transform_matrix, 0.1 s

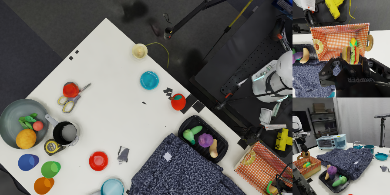R 353 285 161, 0 1 -100, 6 100 1, 60. Camera 551 -309 1215, -10 -9 -99, -67 74 0
matrix: -0.998 0.059 -0.001 0.353 0.059 0.998 0.007 0.285 0.001 0.007 -1.000 0.161; gripper: 0.060

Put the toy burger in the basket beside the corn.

matrix: -0.998 0.068 0.000 0.358 0.068 0.998 0.001 0.287 0.000 0.001 -1.000 0.161; gripper: 0.021
